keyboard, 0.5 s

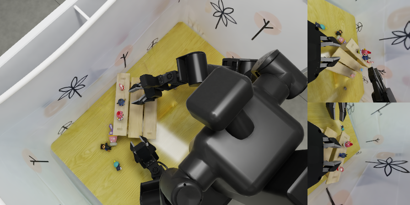R -89 1094 275, -80 56 -20, -24 0 97, 45. L -76 1157 88, -45 61 65, 82 0 57, 37. Camera 1349, 0 98 22, 100 0 0

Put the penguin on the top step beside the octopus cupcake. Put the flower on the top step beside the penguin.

R> d19 r5 s2
